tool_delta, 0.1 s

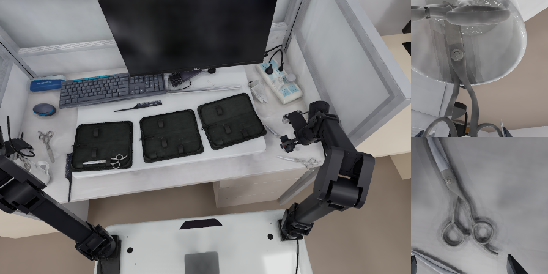R 327 860 413, -9 97 21, 94 1 35, 70. L -662 745 249, -35 85 -39, 84 9 -54, 57. Camera 917, -1 89 46, 100 1 0

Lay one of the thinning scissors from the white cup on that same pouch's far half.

L477502480503506502459
